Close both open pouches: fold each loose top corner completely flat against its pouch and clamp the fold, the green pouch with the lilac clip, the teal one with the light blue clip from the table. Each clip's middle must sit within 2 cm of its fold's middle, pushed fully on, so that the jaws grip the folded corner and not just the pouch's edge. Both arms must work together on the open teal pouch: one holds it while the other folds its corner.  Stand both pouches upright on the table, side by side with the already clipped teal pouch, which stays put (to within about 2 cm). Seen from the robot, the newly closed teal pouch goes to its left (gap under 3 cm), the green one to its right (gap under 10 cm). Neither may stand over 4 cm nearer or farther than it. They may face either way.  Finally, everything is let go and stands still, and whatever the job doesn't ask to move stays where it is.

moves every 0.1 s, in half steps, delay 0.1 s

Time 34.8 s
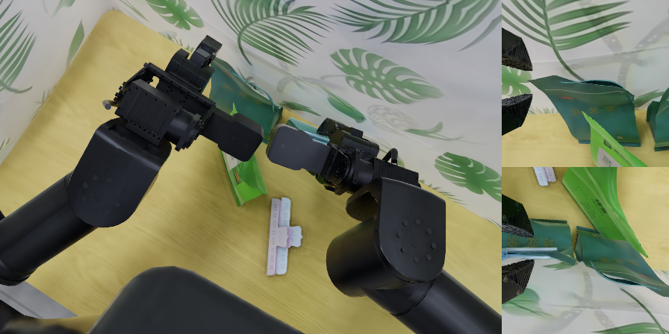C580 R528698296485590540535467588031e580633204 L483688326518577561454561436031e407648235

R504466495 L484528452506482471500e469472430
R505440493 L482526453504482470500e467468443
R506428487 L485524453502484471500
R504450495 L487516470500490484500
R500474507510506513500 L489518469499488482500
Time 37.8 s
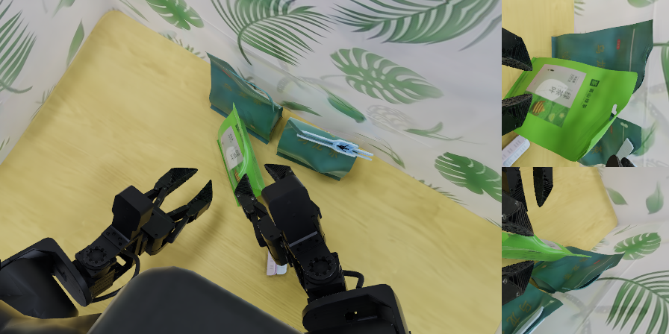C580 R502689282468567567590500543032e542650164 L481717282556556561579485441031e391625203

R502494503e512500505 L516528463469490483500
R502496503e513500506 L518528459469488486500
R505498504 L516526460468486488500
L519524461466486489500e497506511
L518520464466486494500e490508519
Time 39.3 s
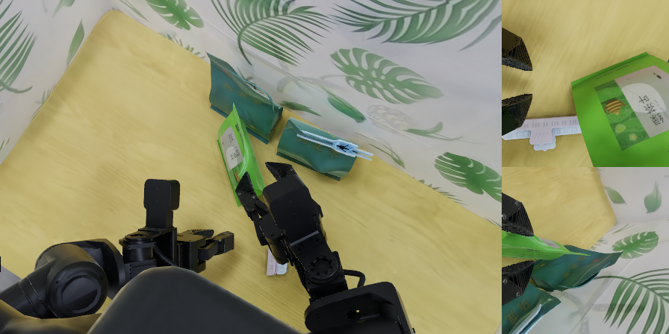C580 R502688283468567567590500543032e544650164 L487733258540589522592462489031e395633209

L503506489489502509500e497516534
L503508489492504509500
R496500498 L502508487492502509500
L503508485489500509500
L504506491492500507500e502514524
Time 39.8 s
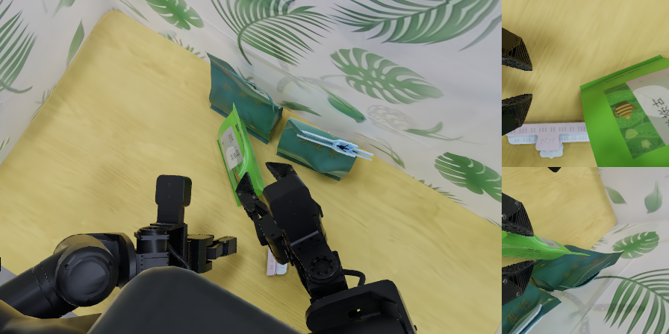C580 R502688283468567567590500543032e545650165 L487734254531594513595470492031e397636213

Le494506522
hold
hold
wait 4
R496522509 L500500500
R491544517
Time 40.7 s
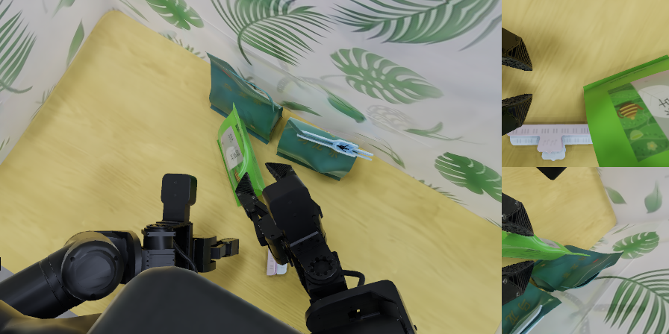C580 R502689284468566568590499543032e545650165 L487735254530595512595471492031e397638216

R492550514
R493538511
R495532512 Le491500517
R495530512 Le489500518
R494530510e508502514
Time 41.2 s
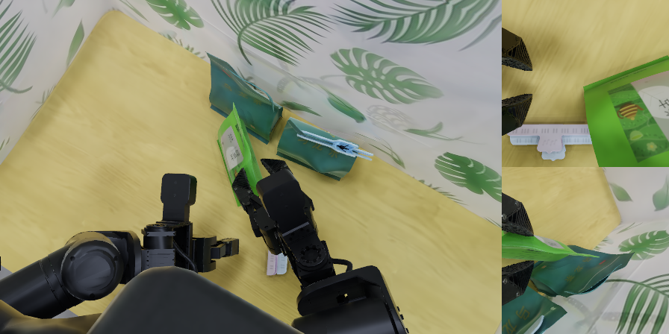C580 R501699287468567567590499543032e544651166 L487735254530595512595471492031e396638217

R494530510e509502516
R500520507499498498468
R502510503499500498468
R501502502500500500477
R500502500498500501495
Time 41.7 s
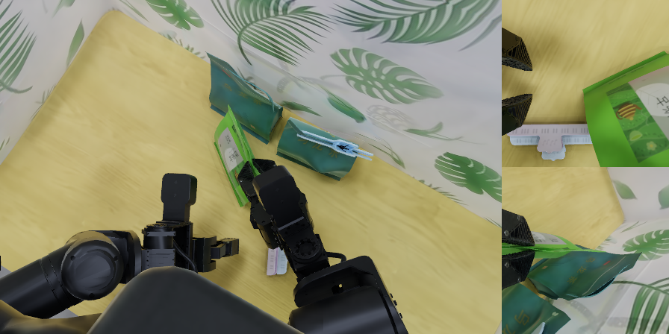C580 R500702288469567568590499543003e545651168 L487735254530595512595471492031e396638218

hold
hold
R497504499
R497502499
R499502498
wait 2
R499490498
R499478498
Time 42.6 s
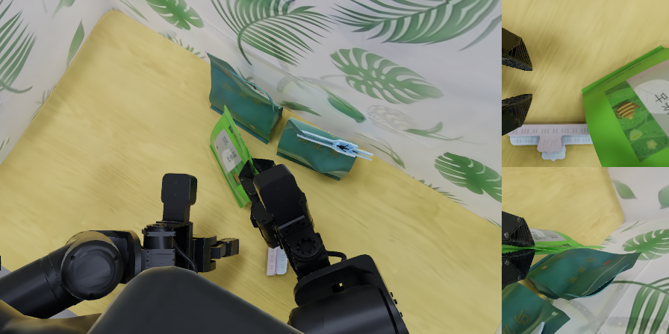C580 R500702288469567567590499543002e547651169 L487735254530595512595471492031e396638218

R494472501500484500499
R492468509503468501499
R500472516505464497499 Le493500511
R502480520507464496499 Le493500511
R496488516503462498499
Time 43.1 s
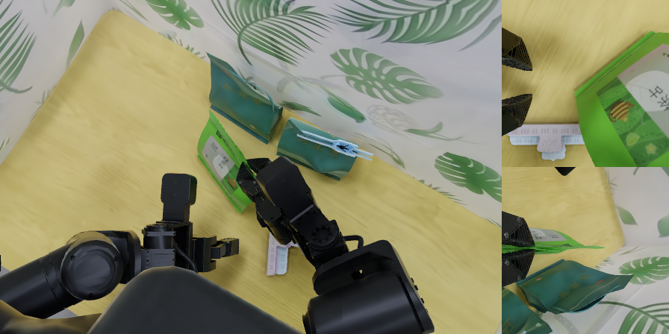C580 R497698287452568556577501564002e556649176 L487735254530595512595471492031e396638219

R496492516503462498499
R499494519505470497499 L527500487497498499500
R499496514503474498499 L554500473496498498500
R497498511502478499499 L569498467495498496500
R500496512503486498499 L547498477
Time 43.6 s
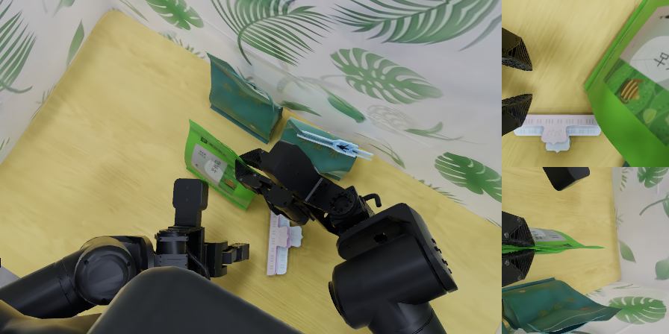C580 R495698288439567541557501582002e567645186 L495735250531595510595470494031e400640218

R499498510503488498499 L539500484e520516514
R497500506502486499499 L534502487e515516519
R500500507502488499499 L534502487502504499500
R502498508504490500499 L526502489
R500498507503492501498 L521502492
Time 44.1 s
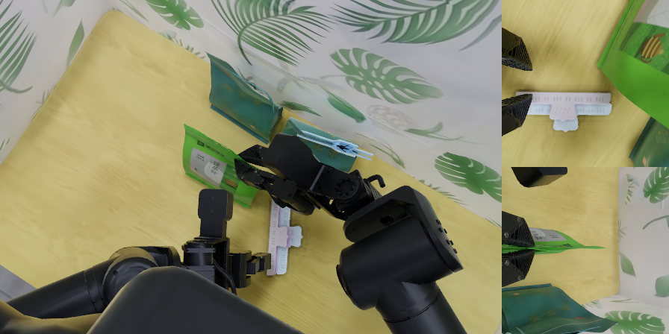C580 R494699289435567536548500588002e570644190 L503735247531594511595470493031e405644219

R501500506502494499498 L517502493501500502500
R499496505 L515500494e504510523
R496494505503494501498 L517500493e500510528
R496496505503492501498 L514502496503502501500
R500496507 L513502495
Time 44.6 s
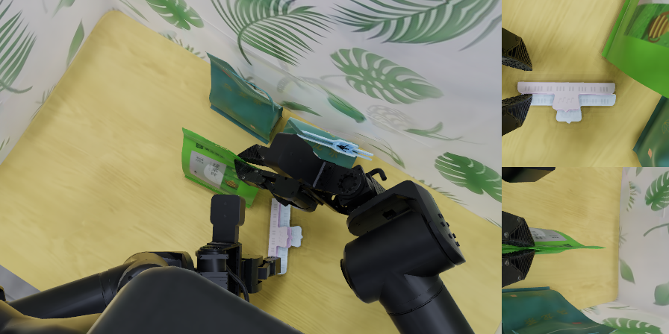C580 R494700289433567532544500590003e571643192 L507736245530595512595471492031e408646221

R500494507 L509500495
R497494506 Le496502514
R496494505 Le494502513
R498494504
R499496503
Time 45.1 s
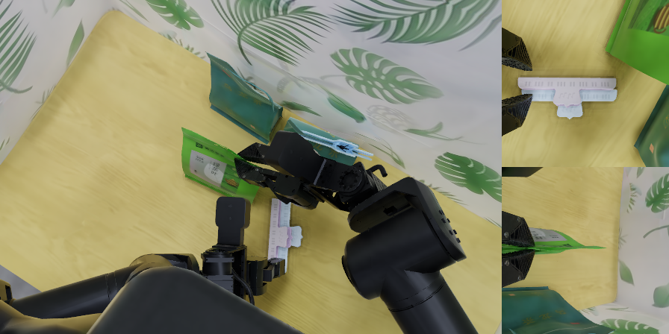C580 R494700289433567532543500590003e571643192 L508735245530595512595470492031e409646222

hold
hold
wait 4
L502506499
L504510500
L507510500
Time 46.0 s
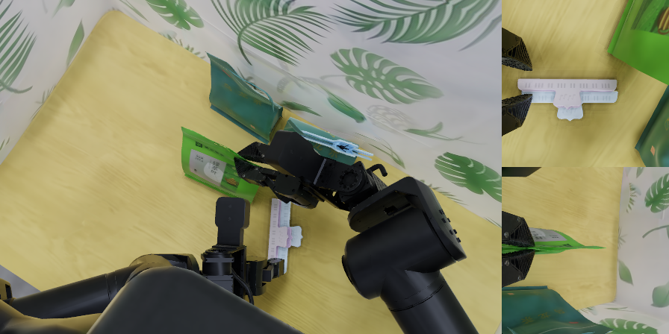C580 R494700290433567532543500590003e571643192 L508737245530595511595471492031e409647223

L509510499e504506519
L509512499e501506522
L505512501
L505512501
L505514501
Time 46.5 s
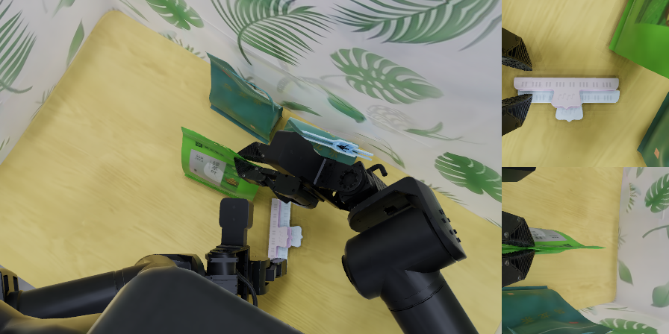C580 R494700290433567532543499590003e571643192 L509740245530595512595471492031e410648226

L507512500
L508512502e506506518
L507506500e500504521
L505508501
L505512501
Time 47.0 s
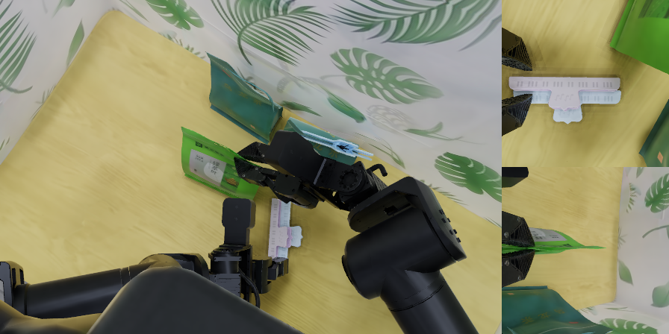C580 R494700290433567532543499590003e571643192 L510743245530595512595471492031e411649228

L503508501
L505504501
L505504501
L505506501e501504518
L505506501e500504521
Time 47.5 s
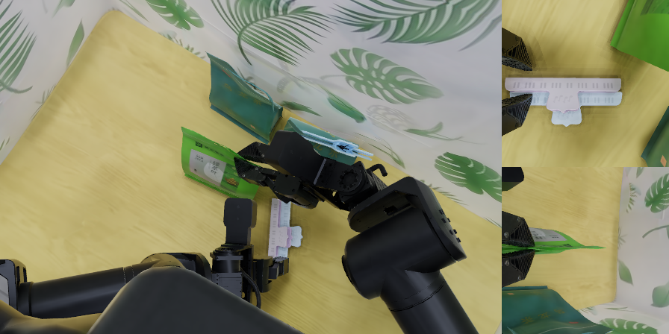C580 R494700290433567532543499590003e571643192 L511745245530595511595471493031e412649229

L504506502
L500500500
L500500500
hold
hold
R500506500 L500500500500500500468
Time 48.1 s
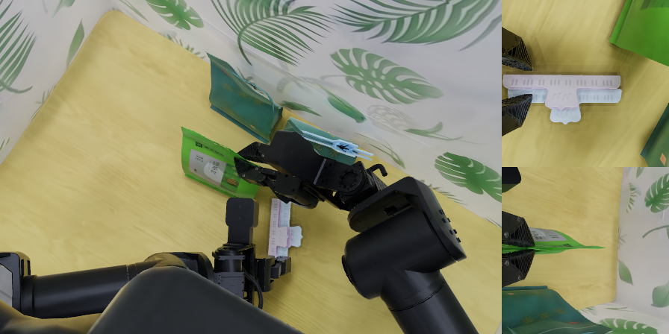C580 R494700290433567532543499590003e571643193 L512745245530595512595470492031e413650231

R499510503502498499498 L500500500500500500468
R501516502 L500500500500500500476
R503516501502500496498 L500500500500500500481
R504516502 L500488500500500500481
R502516499502500499498 L500476500500500500481e491498512
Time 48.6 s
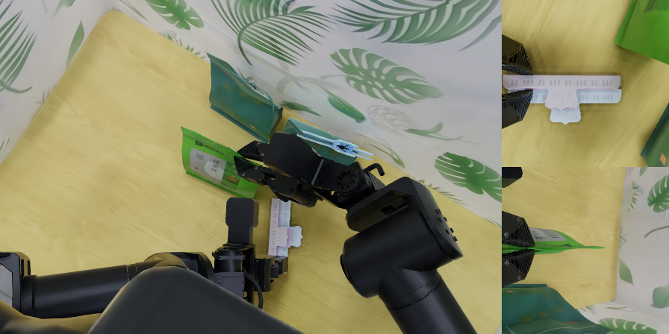C580 R494701291434567533542497591003e570643193 L512744246530595512595471492019e412650232

R502514499500500500528 L502458499e484496512
R502510496499500498528 L504446500
R501510495497500499523 L506450506508508486490
R503510494497500499510 L502464508516516475490
R508494493 L491476517518520476490
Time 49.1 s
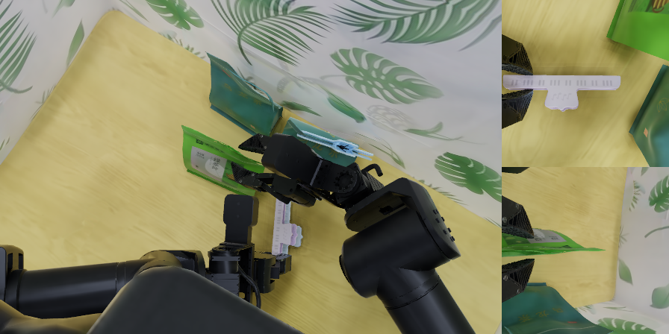C580 R494702291433567534542495591029e571643192 L513734248539591516592463485019e406647235

R516480491 L496476521518520476490
R523454491 L499476526518516476490
R531440489 L499478522518516478490
R526452492 L498486513513512486490
R522474494495516503506 L499486514516512484490
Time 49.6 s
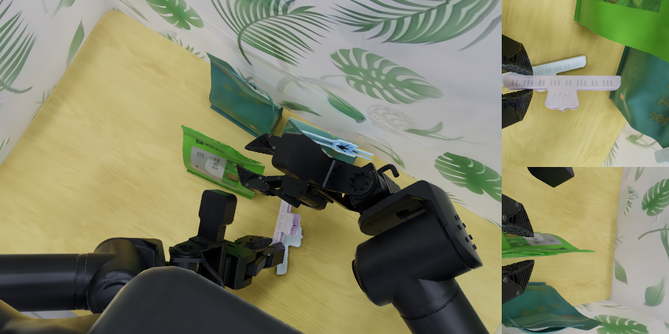C580 R498692289433567533541496591030e573642190 L513728254558578522580450466019e396642241

R517486490489530509506 L505480516522516478490
R512494481486536512505 L496486514523516480490
R511502475486536512500 L499486510523516480490
R513510470489536513500 L494488501523518480490
R514514464489536513500 L487490498526518481490
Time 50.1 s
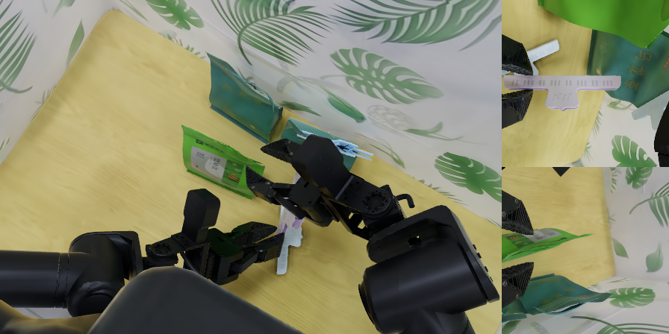C580 R502689287440564547566507575036e568644179 L515722258577558527561445443019e392639243

R518524455487538514500 L487498494515510489490e492494486
R517524453487538514500 L491506492e496498486
R521530444487536514500
R522528441490536515500
R526534434492536514500
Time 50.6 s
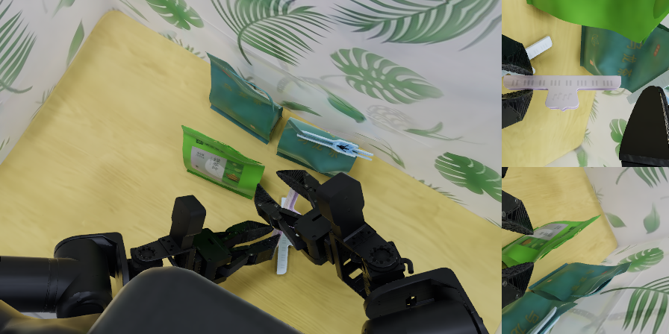C580 R508693277450562561585520549036e556645158 L513722258580553527556446437019e390638242

R525536428492536514500
R529538423490536515500e431460397
R527534427492532514500
R519526445494522510500
R514526453495518507500
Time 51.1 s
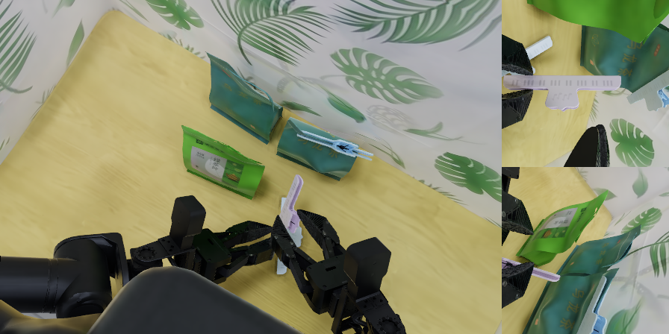C580 R515698264461559571592531524036e542638137 L513722257580553527556446437019e390638242

R517524458496518509500
R514526457496516509500
R514522464497514506500
R508520470496510505500
R508520477497510506500
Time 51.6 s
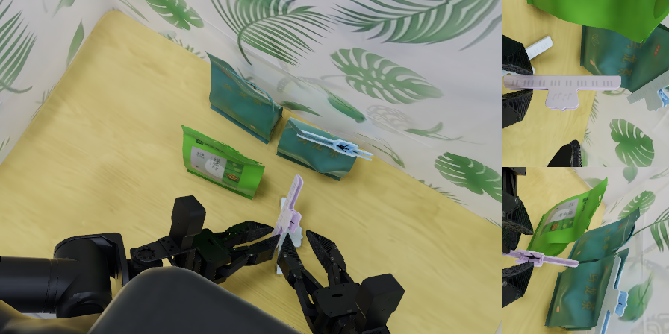C580 R519701257467557576592537512036e536632130 L513722257580553527556446437019e390638242

R507520484500512507500
R507522484500514507500
R504522484498514508500
R504522484498512508500
R504518486499508505500
